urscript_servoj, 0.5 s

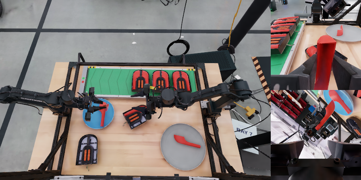R joints 3 90 49 29 5 -40, -9 17 242, 4 98 -18, -75 -9 -65, 59. L joints -3 33 13 6 -3 0, -10 177 187, -1 -97 -24, -100 1 0, 19. Camera -299 3 1034, 41 1 -91, 1 -100 0
servoj([0.0522, 1.5751, 0.8609, 0.5016, 0.0879, -0.6943]) # right
rq_move(66) # right
servoj([-0.0547, 0.5803, 0.2298, 0.1102, -0.0439, -0.0020]) # left
rq_move(194) # left

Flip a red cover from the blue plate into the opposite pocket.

servoj([0.0587, 2.0408, 1.0241, 0.9821, 0.1119, -0.2731]) # right
rq_move(64) # right
rq_move(209) # left
